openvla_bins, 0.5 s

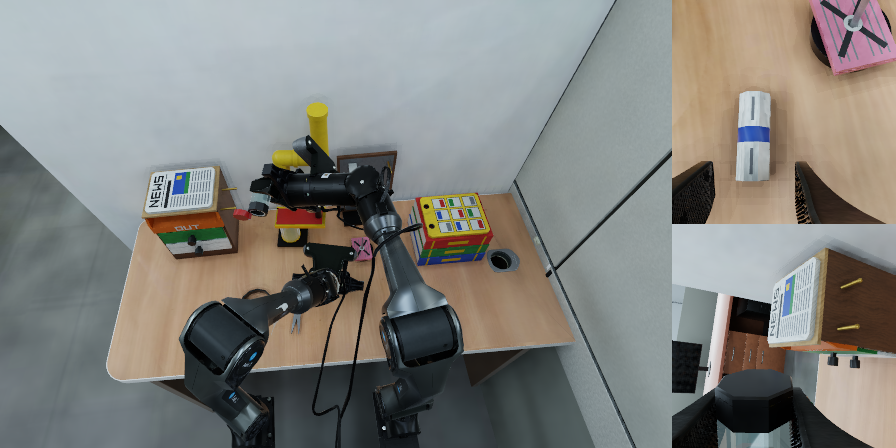R -142 -67 748, -88 -4 48, 43 37 82, 36. L -12 137 954, 9 8 99, 99 10 -9, 46. Camera 916, -2 -55 -83

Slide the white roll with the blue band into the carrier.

128 128 128 128 128 128 0 129 131 139 128 128 128 118
